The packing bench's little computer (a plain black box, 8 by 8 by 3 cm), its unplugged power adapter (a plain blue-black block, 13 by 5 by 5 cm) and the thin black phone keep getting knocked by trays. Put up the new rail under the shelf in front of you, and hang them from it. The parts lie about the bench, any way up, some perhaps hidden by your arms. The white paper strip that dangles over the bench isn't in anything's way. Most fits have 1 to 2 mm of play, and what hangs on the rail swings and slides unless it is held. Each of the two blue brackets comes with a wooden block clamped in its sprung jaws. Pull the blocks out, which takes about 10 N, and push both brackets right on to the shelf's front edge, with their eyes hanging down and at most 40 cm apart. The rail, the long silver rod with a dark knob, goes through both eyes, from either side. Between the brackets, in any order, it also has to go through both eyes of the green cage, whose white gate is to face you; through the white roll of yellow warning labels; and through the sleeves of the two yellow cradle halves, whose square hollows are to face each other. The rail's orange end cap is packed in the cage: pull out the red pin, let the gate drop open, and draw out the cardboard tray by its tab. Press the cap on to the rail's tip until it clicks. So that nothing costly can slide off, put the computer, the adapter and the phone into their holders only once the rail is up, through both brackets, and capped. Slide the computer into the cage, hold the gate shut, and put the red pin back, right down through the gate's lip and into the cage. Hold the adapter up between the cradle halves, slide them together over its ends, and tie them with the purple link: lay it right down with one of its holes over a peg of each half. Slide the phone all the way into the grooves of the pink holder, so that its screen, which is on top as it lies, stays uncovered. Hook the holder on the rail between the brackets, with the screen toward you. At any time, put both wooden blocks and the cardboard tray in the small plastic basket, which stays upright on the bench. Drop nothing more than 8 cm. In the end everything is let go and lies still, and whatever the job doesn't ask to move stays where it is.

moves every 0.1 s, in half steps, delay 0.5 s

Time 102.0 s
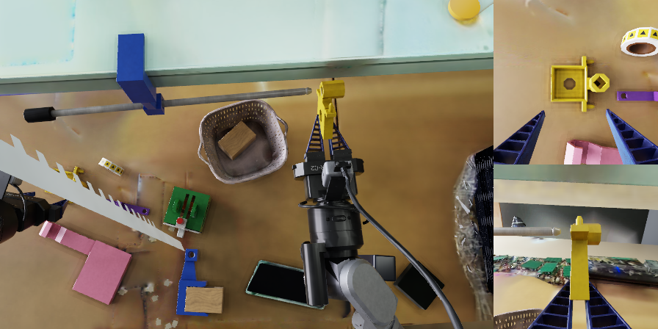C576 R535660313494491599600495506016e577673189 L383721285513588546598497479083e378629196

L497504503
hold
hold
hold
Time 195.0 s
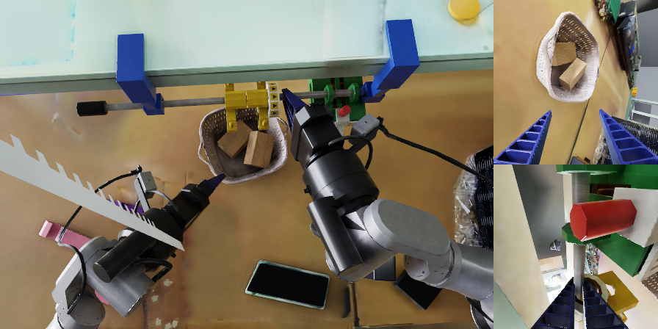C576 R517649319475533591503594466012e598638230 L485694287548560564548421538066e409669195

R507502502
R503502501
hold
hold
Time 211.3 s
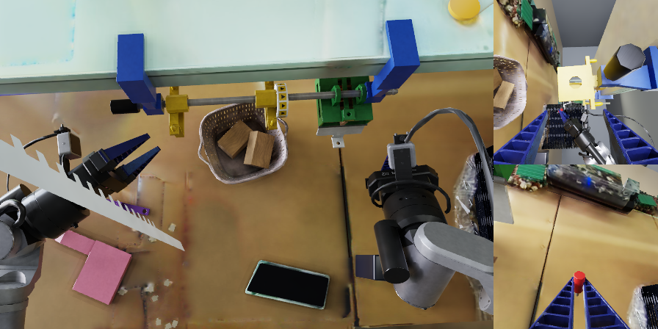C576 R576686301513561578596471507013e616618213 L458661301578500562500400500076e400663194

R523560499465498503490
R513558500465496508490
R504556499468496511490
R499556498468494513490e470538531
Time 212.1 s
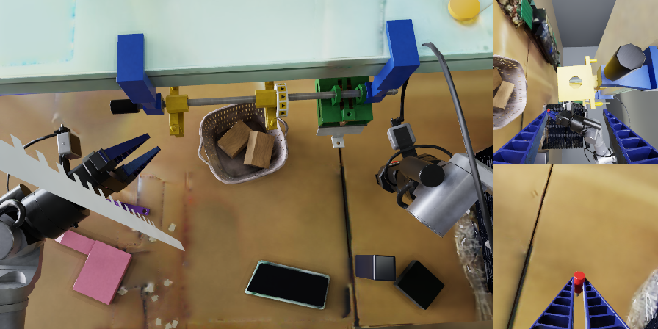C576 R585709298507592540595482526013e611620223 L458661301578500562500400500076e400663194

R506548498492502503490
R507540502
R504524499500502500516
R505508496499500498516
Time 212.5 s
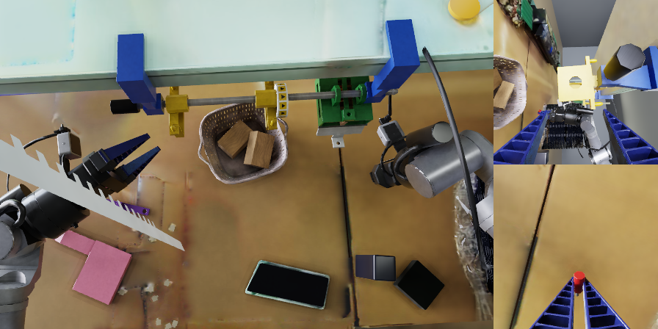C576 R583722297496598521594497533013e604628229 L458661301578500562500400500076e400663194

R506500500499500498512
hold
hold
hold
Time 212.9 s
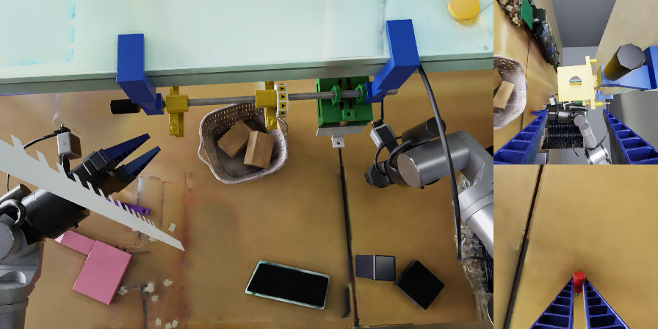C576 R582731298494598516594500533013e599633232 L458661301578500562500400500076e400663194

hold
R504462492
R504422488
R501442497
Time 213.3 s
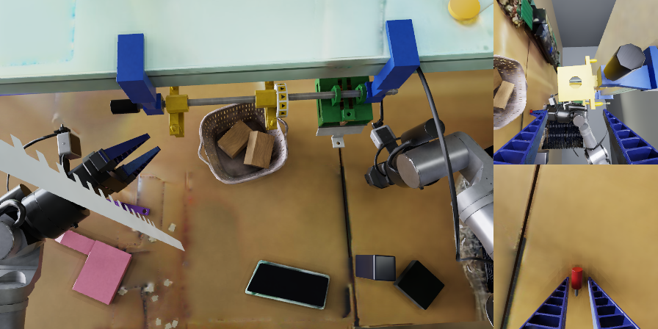C576 R583732297495599516594499533028e599633232 L458661301578500562500400500076e400663194

R494482502e508500491
hold
hold
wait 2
R507454496516506497500
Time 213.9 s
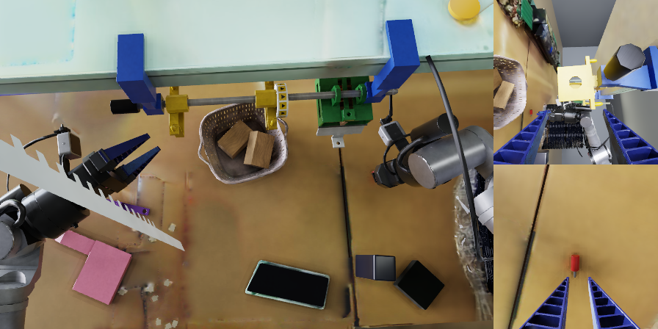C576 R584722296495599516594499533028e603628230 L458661301578500562500400500076e400663194

R515408493529510492500
R501390496535508492500
R481394500534508495500
R462396506534506499500
R450398515535508503500
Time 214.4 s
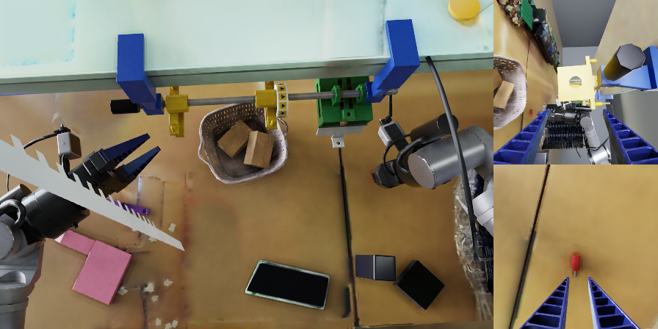C576 R584722296495599516594499533028e603629230 L458661301578500562500400500076e400663194

R440404516534506506500e511488482
R436408517534506508500e505498490
R427416514533506510500
R421420509531504511500
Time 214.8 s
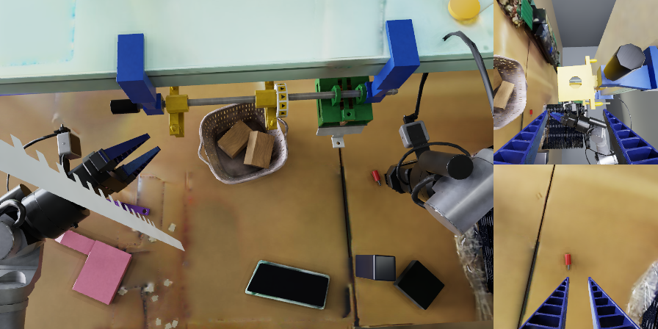C576 R584698296504591542597487521028e615616218 L458661301578500562500400500076e400663194

R410424509530502513500
R407428506528502514500
R405430506526502515500
R405430506528502514500
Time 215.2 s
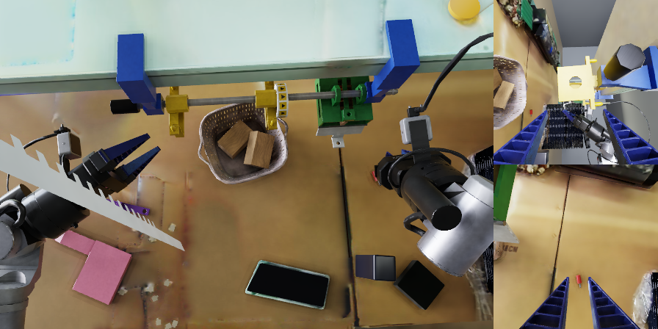C576 R573679300504577563599487510028e616612215 L458661301578500562500400500076e400663194

R444460502516500509500e472534530
R482494496e493518504
hold
hold
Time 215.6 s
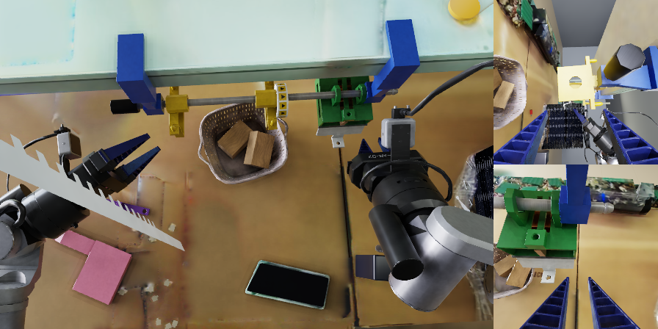C576 R555663302500562578600495504028e613616221 L458661301578500562500400500076e400663194

hold
hold
R496514525502498499500
R491528549
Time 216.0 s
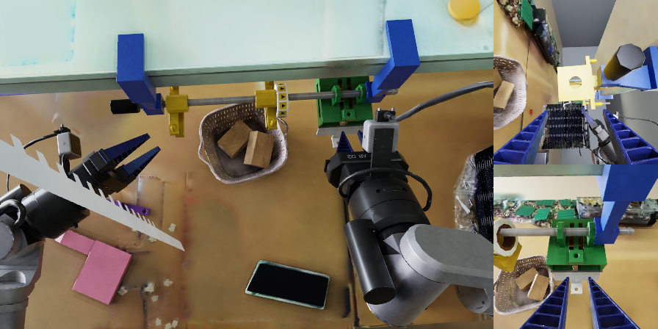C576 R546656302497554584600500504028e608622226 L458661301578500562500400500076e400663194

R497532543
R500522532
R499510517501500502472
R502506506501500502472
R504502501500500500486
R503502501500500500494
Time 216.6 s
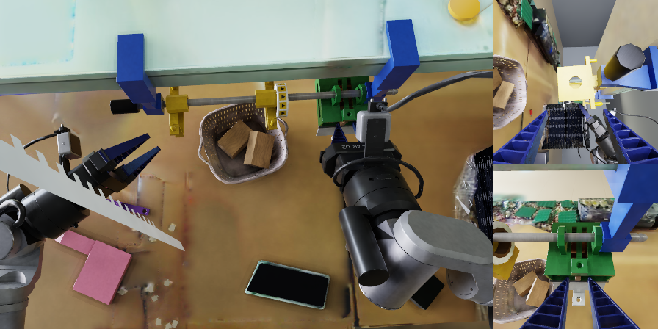C576 R544659307496553585600500505028e607624227 L458661301578500562500400500076e400663194

R502502499500500500494
R502502499500500500494
R501500485493500498494
R503498470487502498494
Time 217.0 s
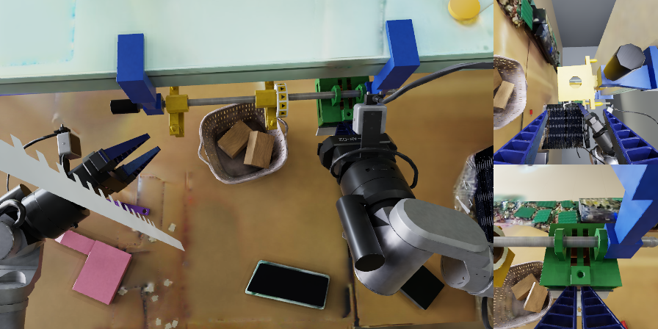C576 R544661311495553585600500505007e606625228 L458661301578500562500400500076e400663194

R503494463485502499494
R501492464485500499493
R501492464487500498493
R503492463487500498493e501490502
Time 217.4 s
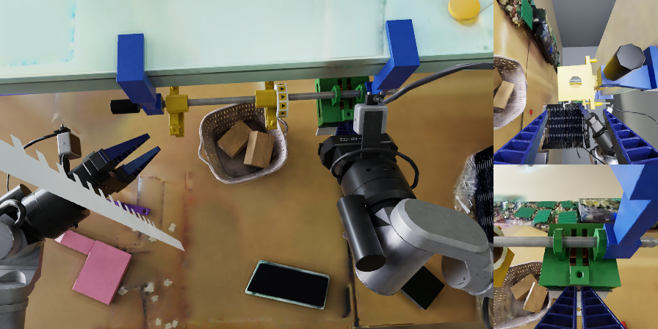C576 R544661311495553585600500505007e606625228 L458661301578500562500400500076e400663194

R504488461487500500493
R503484457487500500493
R503484459489500499493
R502484468491500499494
